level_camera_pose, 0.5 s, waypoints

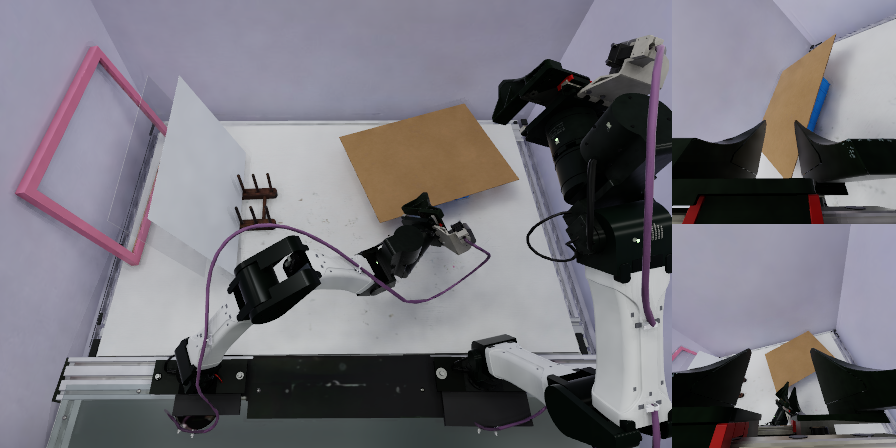R 286 405 454, 4 -2 100, 95 30 -4, 93. L 215 779 510, 60 -1 80, 49 79 -36, 44. Camera 946, 0 86 51, 100 0 0
R571601364504498600595530496093 L554695378560499580549579464044

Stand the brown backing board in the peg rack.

L565717385561500579505600497044
